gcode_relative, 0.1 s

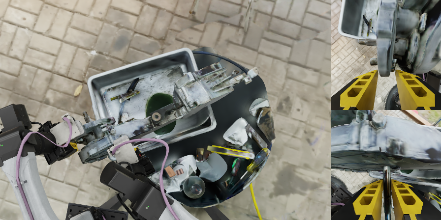R 237 153 223, 49 32 -81, 58 -81 3, 16. L 252 329 232, 19 -36 -91, -77 -63 9, 35. Camera 241 48 1193, 14 2 -99, 15 -99 0

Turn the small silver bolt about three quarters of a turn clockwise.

T1 G91 G1 X0.0 Y0.0 Z0.0 A0.0 B0.0 C0.0 S0.0
T2 G91 G1 X-1.0 Y-0.9 Z0.2 A0.2 B0.0 C-0.2 S33.1
